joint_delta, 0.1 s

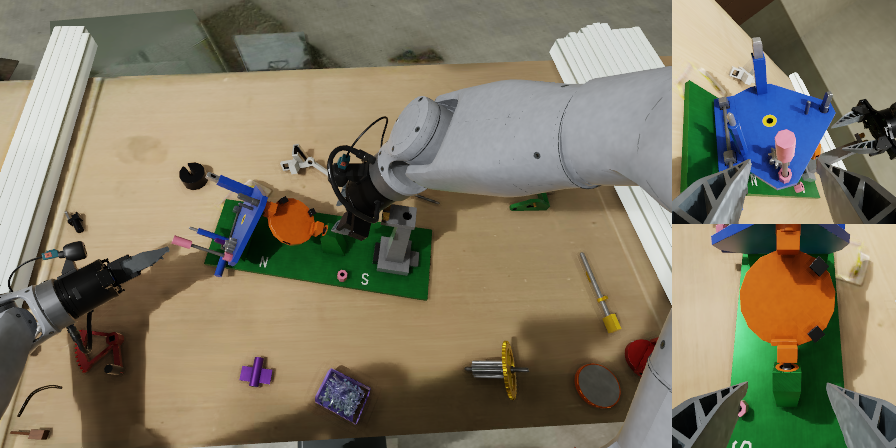R joints -137 79 111 -99 109 5 28, 429 -6 149, 10 47 -88, 97 -23 -1, 50. L joints -69 26 87 -85 -88 36 -55, 384 291 122, 53 -83 -17, -34 -39 85, 41. Camera 101 15 757, 46 -2 -89, -5 -100 0

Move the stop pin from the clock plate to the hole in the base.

R500500500500500500500501 L472513520493499505523499
